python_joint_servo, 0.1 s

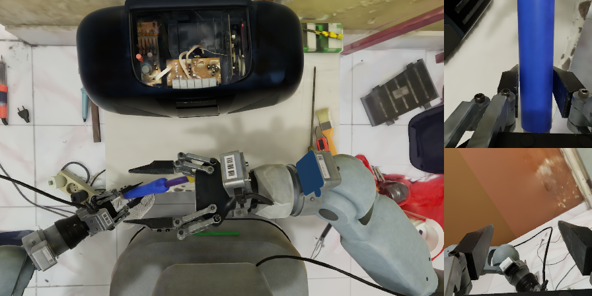R joints -66 50 3 130 61 -27 -38, 231 102 572, 0 99 11, 88 5 -48, 65. L joints 126 -56 -51 -120 -3 -15 48, 180 181 265, 42 -72 -55, -90 -41 -15, 28. Camera 297 4 874, -2 -5 -100, 0 -100 5
right.servo_j([-1.144, 0.877, 0.046, 2.270, 1.070, -0.468, -0.662])
right.gripper.move(0.065)
left.servo_j([2.197, -0.983, -0.893, -2.100, -0.048, -0.261, 0.837])
left.gripper.move(0.028)

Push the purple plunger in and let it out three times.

right.servo_j([-1.137, 0.863, 0.030, 2.271, 1.082, -0.449, -0.654])
right.gripper.move(0.066)
left.servo_j([2.130, -0.961, -0.833, -2.195, 0.142, -0.123, 0.820])
left.gripper.move(0.000)
